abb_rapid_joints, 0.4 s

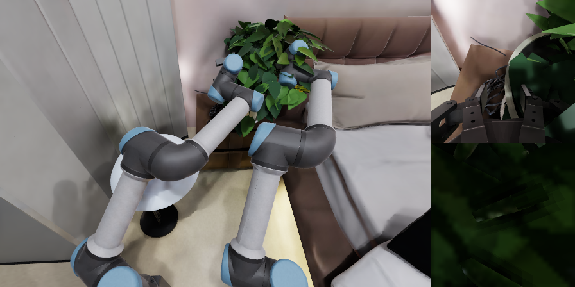R joints -201 -46 41 -116 -68 -22, 910 -355 597, 57 18 -80, 16 -98 -11, 42. L joints -218 -43 40 -123 -63 -41, 870 -116 598, 69 4 -72, 16 -98 10, 42. Camera -105 -23 1187, 68 -3 -73, -4 -100 0
T_ROB_R: MoveAbsJ [-200.8,-45.8,41.4,-115.7,-68.4,-22.0], vmax, fine, tool0;
T_ROB_R: g_MoveTo 42.3;
T_ROB_L: MoveAbsJ [-218.0,-42.8,40.3,-122.8,-62.9,-40.7], vmax, fine, tool0;
T_ROB_L: g_MoveTo 42.3;

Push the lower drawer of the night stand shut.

T_ROB_R: MoveAbsJ [-203.6,-59.0,52.7,-113.0,-67.0,-24.5], vmax, fine, tool0;
T_ROB_R: g_MoveTo 42.1;
T_ROB_L: MoveAbsJ [-220.8,-57.9,55.2,-121.8,-62.0,-43.1], vmax, fine, tool0;
T_ROB_L: g_MoveTo 46.3;
